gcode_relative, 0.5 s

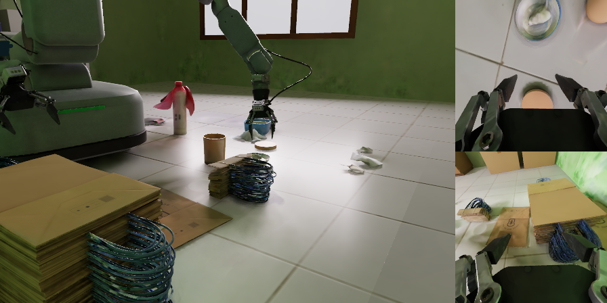R 294 -201 227, 79 14 -59, 15 -99 -3, 101. L 319 580 65, 23 -18 -96, -85 -52 -10, 77. Camera 1167 -427 413, -69 66 -29, 69 72 0

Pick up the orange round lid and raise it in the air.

T2 G91 G1 X-21.1 Y36.1 Z-4.2 A-5.1 B-0.8 C19.0 S91.5
